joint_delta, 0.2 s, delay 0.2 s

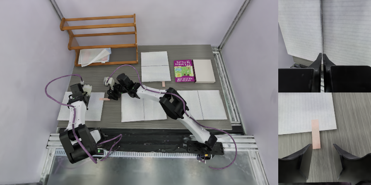R joints 57 146 115 1 -27 -14, 304 288 50, 4 90 -43, 100 -5 -2, 39. L joints 25 63 35 -31 -10 32, 197 449 71, 38 36 -85, 1 -92 -39, 0. Camera -154 23 949, 47 7 -88, 6 -100 -5

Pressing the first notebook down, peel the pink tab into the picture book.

R504500512504484493499 L508500491519539504500
